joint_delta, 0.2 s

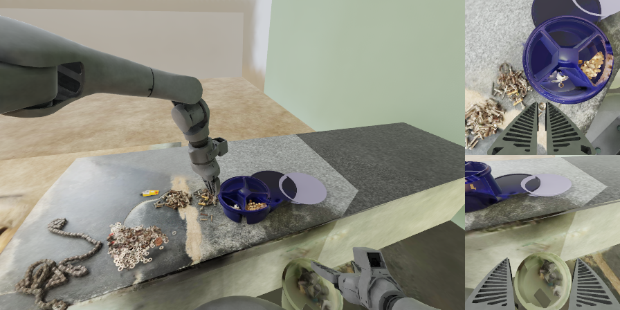R joints -99 -2 15 -151 6 -58 10, 352 -297 11, 71 1 -71, 1 -100 0, 119. L joints -59 26 123 -80 -118 60 6, 563 97 127, 13 -11 -99, -67 -74 -1, 14. Base. Camera 39 24 637, 84 0 -55, 0 -100 0

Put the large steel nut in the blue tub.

L524450455524518511480498 B500500500
